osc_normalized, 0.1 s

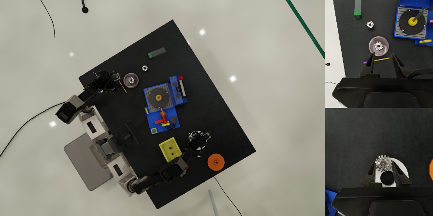R 565 -281 43, 64 1 -77, 3 -100 1, 43. L 276 330 172, 67 -12 -74, -18 -98 -1, 50. Camera 382 -31 1459, 3 5 -100, 85 -52 0

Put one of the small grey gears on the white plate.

[0.000, 0.000, -0.012, 0.000, 0.000, 0.000, 1.00, 0.000, 0.000, 0.000, 0.000, 0.000, 0.000, -0.01]
